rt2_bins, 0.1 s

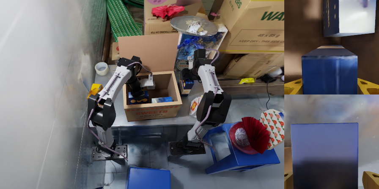R 399 -284 157, 37 0 -93, -5 -100 -1, 65. L 277 19 180, -19 -36 -91, -98 -4 21, 43. Camera -141 39 927, 49 -2 -87, -6 -100 -1

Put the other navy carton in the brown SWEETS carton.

0 128 128 128 128 128 128 79 127 128 126 128 128 127 151
